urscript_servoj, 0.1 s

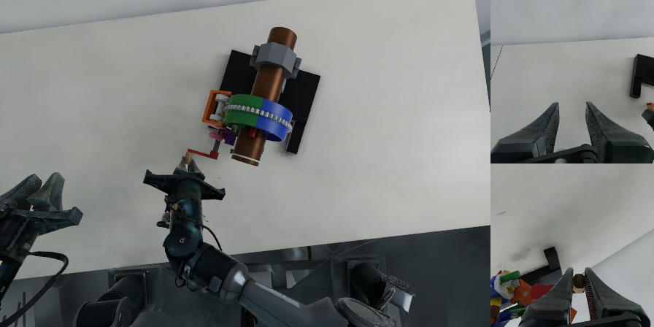R joints 67 124 -93 -45 47 -60, 313 120 135, 65 15 -74, 30 85 43, 15. L joints 3 57 -50 -3 42 4, 291 316 292, 74 3 -67, 4 -100 -1, 34. Camera 296 -17 696, 2 1 -100, -5 -100 -1
servoj([1.1683, 2.1611, -1.6298, -0.7825, 0.8246, -1.0429]) # right
rq_move(216) # right
servoj([0.0486, 0.9946, -0.8813, -0.0525, 0.7260, 0.0759]) # left
rq_move(167) # left

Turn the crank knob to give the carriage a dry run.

servoj([1.1660, 2.1587, -1.6383, -0.7758, 0.8430, -1.0543]) # right
rq_move(255) # right
